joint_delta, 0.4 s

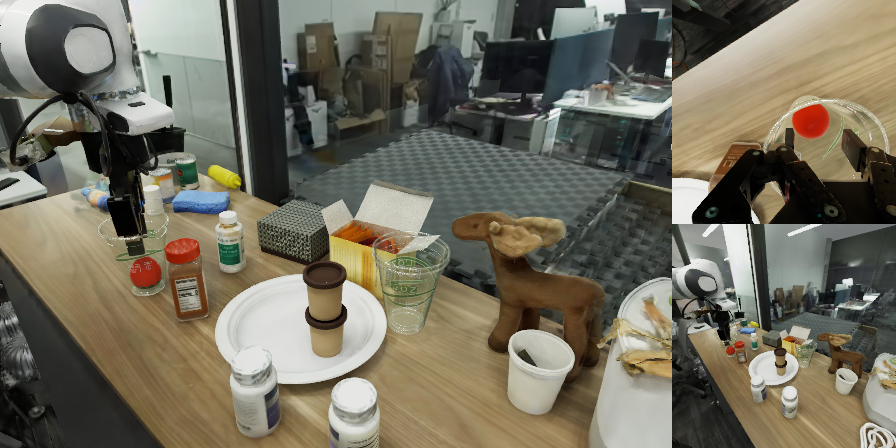R joints 16 24 11 -117 -9 140 62, 526 278 81, 0 0 -100, 50 87 0, 46. Camera 304 -337 392, 65 62 -44, 69 -72 -1

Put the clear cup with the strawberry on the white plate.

R498484503503507481496501
